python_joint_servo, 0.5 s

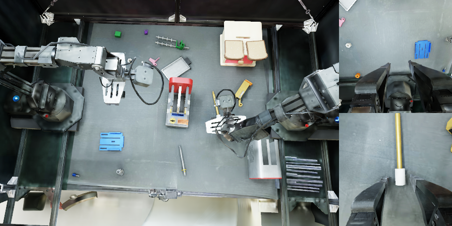R joints 23 8 43 -36 49 131, -23 -185 12, 45 9 -89, 18 -98 -1, 36. L joints -1 -13 10 1 87 -1, 2 172 258, 0 -8 -100, -100 1 0, 31. Camera -277 1 1035, 26 2 -97, 4 -100 -1
right.servo_j([0.397, 0.147, 0.758, -0.630, 0.861, 2.284])
right.gripper.move(0.036)
left.servo_j([-0.014, -0.220, 0.177, 0.012, 1.527, -0.024])
left.gripper.move(0.031)

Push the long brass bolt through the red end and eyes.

right.servo_j([0.395, 0.147, 0.759, -0.636, 0.861, 2.287])
right.gripper.move(0.000)
left.gripper.move(0.032)
